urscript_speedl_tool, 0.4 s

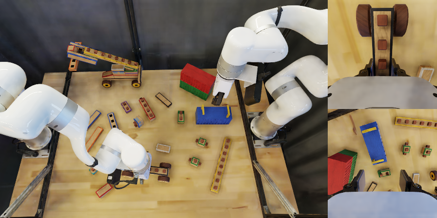R 191 708 402, -1 100 1, -28 0 -96, 63. L -94 937 167, 4 100 2, 13 -3 99, 31. Camera 988, -2 90 44, 100 2 0

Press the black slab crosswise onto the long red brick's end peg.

speedl(in_tool([0.003, 0.000, 0.000, 0.00, 0.01, 0.00]), a=5) # right
rq_move(73) # right
speedl(in_tool([0.000, -0.001, 0.006, 0.00, 0.01, 0.00]), a=5) # left
rq_move(200) # left
